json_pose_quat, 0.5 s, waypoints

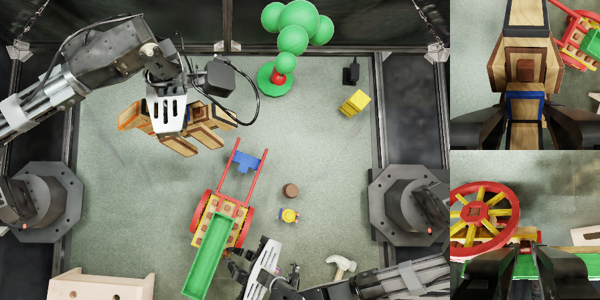R -117 -10 104, 25 61 -75, -92 39 1, 13. L 158 93 267, -25 -11 -96, -96 -11 26, 31. Camera 14 -3 861, 15 1 -99, 1 -100 0
{"right": {"position": [-0.117, -0.010, 0.104], "rotation": [0.290, -0.514, 0.782, 0.200], "gripper": 0.013}, "left": {"position": [0.158, 0.093, 0.267], "rotation": [0.124, 0.741, -0.657, -0.060], "gripper": 0.031}}

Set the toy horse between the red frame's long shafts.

{"right": {"rotation": [0.289, -0.514, 0.783, 0.200], "gripper": 0.000}, "left": {"position": [0.121, 0.069, 0.274], "rotation": [0.086, 0.442, -0.893, 0.020], "gripper": 0.000}}
